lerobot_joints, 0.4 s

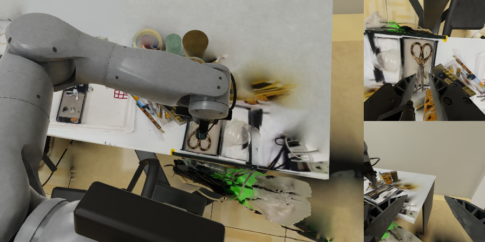R joints -146 -45 137 -78 55 -15 68, 250 -506 223, 85 45 -27, 47 -88 0, 78. L joints 21 -67 9 -102 24 5 -78, 316 -1 99, 5 0 -100, -20 98 -1, 26. Camera 96 -15 864, 25 8 -97, 31 -95 0
{"right_j1.pos": -146.3, "right_j2.pos": -45.1, "right_j3.pos": 137.2, "right_j4.pos": -77.9, "right_j5.pos": 54.7, "right_j6.pos": -15.2, "right_j7.pos": 68.2, "right_grip.pos": 100, "left_j1.pos": 21.2, "left_j2.pos": -67.0, "left_j3.pos": 8.8, "left_j4.pos": -102.1, "left_j5.pos": 24.5, "left_j6.pos": 4.8, "left_j7.pos": -77.7, "left_grip.pos": 33}

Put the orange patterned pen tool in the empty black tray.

{"right_j1.pos": -146.3, "right_j2.pos": -45.1, "right_j3.pos": 137.2, "right_j4.pos": -77.9, "right_j5.pos": 54.7, "right_j6.pos": -15.2, "right_j7.pos": 68.2, "right_grip.pos": 100, "left_j1.pos": 21.4, "left_j2.pos": -54.3, "left_j3.pos": 8.6, "left_j4.pos": -113.9, "left_j5.pos": 18.5, "left_j6.pos": 30.5, "left_j7.pos": -76.5, "left_grip.pos": 26}
